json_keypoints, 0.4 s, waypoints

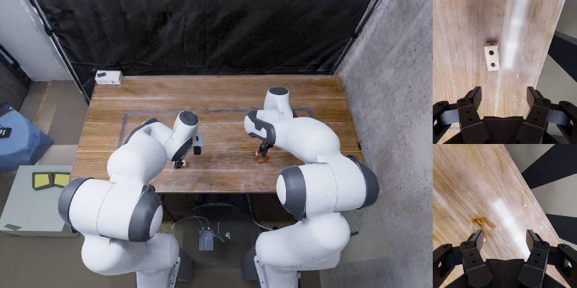R 441 -234 166, -25 -1 -97, -80 57 19, 60. L 410 178 154, -3 27 -96, -99 -11 0, 62. Camera -91 2 1246, 46 0 -89, -1 -100 0
{"right": {"points": [470.9, -231.9, 282.3, 473.1, -256.4, 158.3, 409.5, -211.0, 173.8]}, "left": {"points": [413.1, 146.4, 269.9, 369.4, 173.7, 154.1, 450.7, 182.9, 154.5]}}

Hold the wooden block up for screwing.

{"right": {"points": [511.4, -228.1, 235.9, 502.1, -257.5, 113.2, 445.6, -203.7, 130.6]}, "left": {"points": [437.1, 127.0, 218.3, 390.6, 158.6, 104.7, 471.5, 170.3, 104.2]}}
